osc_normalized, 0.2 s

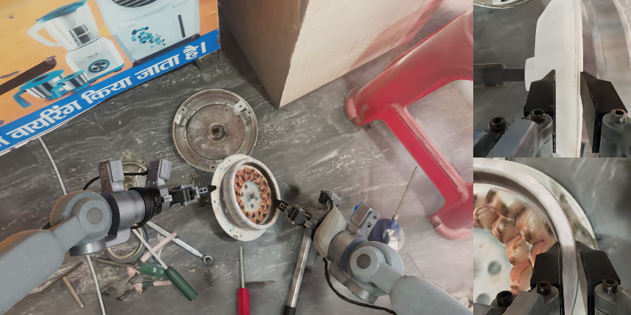R 393 -74 47, 46 55 -69, -24 -68 -70, 10. L 406 78 134, 30 -67 -68, 4 -70 71, 15. Camera 258 13 1104, 22 1 -98, 4 -100 0

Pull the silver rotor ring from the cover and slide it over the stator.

[-0.007, 0.005, 0.001, 0.000, 0.000, 0.000, 1.00, 0.000, -0.003, 0.000, 0.000, 0.000, 0.000, 1.00]
